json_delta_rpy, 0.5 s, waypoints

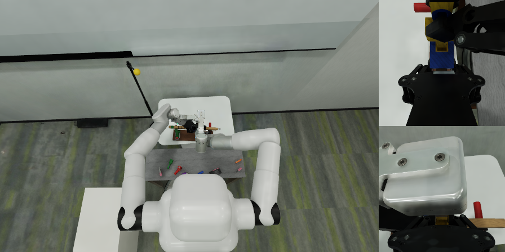R 503 -42 248, 71 -1 -70, -7 -100 -5, 16. L 511 -9 158, -4 -50 -87, -100 8 0, 30. Camera 37 14 1368, 38 0 -93, -4 -100 -2

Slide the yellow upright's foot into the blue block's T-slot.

{"right": {"position": {"x": 3.1, "y": 6.3, "z": -0.5}, "rotation": {"roll": 0.6, "pitch": -0.5, "yaw": 0.3}, "grip": 0.13}, "left": {"position": {"x": 1.2, "y": 1.7, "z": -0.4}, "rotation": {"roll": 0.2, "pitch": -0.1, "yaw": 0.2}, "grip": 0.00}}
